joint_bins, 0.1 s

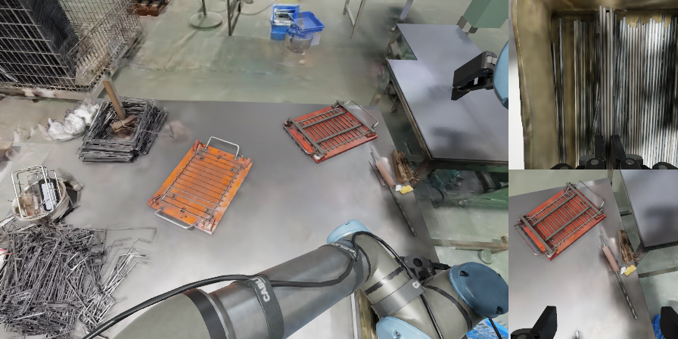R joints -88 -83 -86 -75 85 11, 544 -421 485, 47 -9 -88, -19 -98 0, 88. L joints -147 -128 -82 -61 91 -55, 272 -377 47, 3 1 -100, -4 -100 -1, 9. Camera 159 -50 768, 60 4 -80, 6 -100 0

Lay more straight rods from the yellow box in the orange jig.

128 128 128 128 128 128 255 128 129 129 126 128 128 1
